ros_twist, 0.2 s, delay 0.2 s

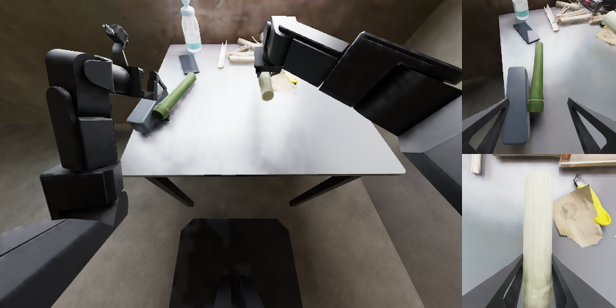R 748 -101 92, 43 1 -90, 0 -100 -1, 38. L 603 272 138, 72 -19 -67, -25 -97 0, 99. Base. Camera 218 24 396, 50 0 -86, 0 -100 0

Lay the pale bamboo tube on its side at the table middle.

right_twist: {linear: {x: 0.078, y: 0.132, z: 0.002}, angular: {x: -0.02, y: -0.03, z: 0.11}}
right_gripper: {position: 0.000}
left_twist: {linear: {x: 0.000, y: 0.000, z: 0.000}, angular: {x: 0.00, y: 0.00, z: 0.00}}
left_gripper: {position: 0.099}
cmd_vel: {linear: {x: 0.000, y: 0.000}, angular: {z: 0.00}}
